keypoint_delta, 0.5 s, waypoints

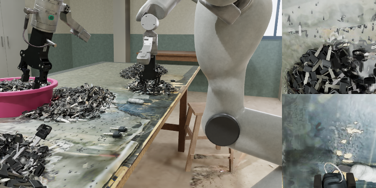R 36 217 1032, 1 100 -2, -99 1 17, 28. L -277 116 655, -35 93 13, 80 37 -48, 36. Camera 294, 0 23 97, 100 -1 0

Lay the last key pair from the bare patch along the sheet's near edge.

R468498407484502520511500472 L500500500504502498496498502
